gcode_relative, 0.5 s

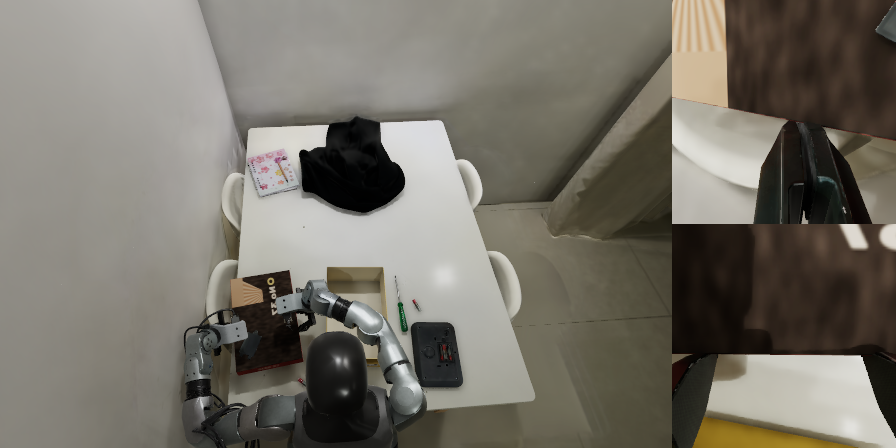R 288 113 69, -8 36 -93, 99 16 -3, 81. L 266 314 71, 52 -22 -82, -85 -16 -50, 0. Camera -94 23 1164, 54 -3 -84, -4 -100 1

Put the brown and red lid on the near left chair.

T1 G91 G1 X-0.2 Y0.7 Z-21.7 A0.2 B0.4 C0.0 S81.8
T2 G91 G1 X0.6 Y-1.4 Z-22.3 A-0.4 B-0.1 C0.2 S0.0
